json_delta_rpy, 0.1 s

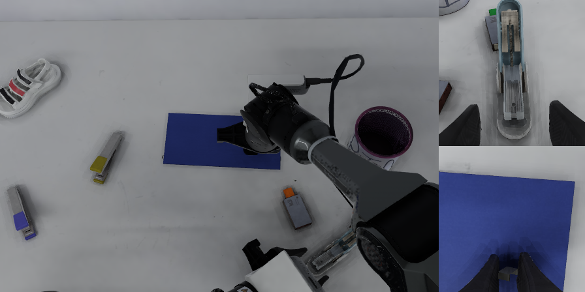R 420 -63 16, 26 0 -96, 0 -100 0, 11. L 199 -125 44, 48 -72 -49, -83 -55 0, 43. Camera 1 8 868, 44 0 -90, -1 -100 0

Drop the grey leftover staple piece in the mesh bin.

{"right": {"position": {"x": -0.8, "y": -0.1, "z": 7.3}, "grip": 0.07}, "left": {"grip": 0.50}}
